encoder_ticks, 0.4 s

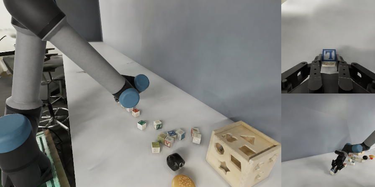R joints -195 -70 121 -124 -42 -113, 509 187 30, 1 77 -64, 100 0 1, 28. Camera 94 -568 495, 54 71 -45, 80 -61 0
-176,1253,3421,639,1566,761,28

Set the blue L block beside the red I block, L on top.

-178,1258,3421,643,1567,758,44
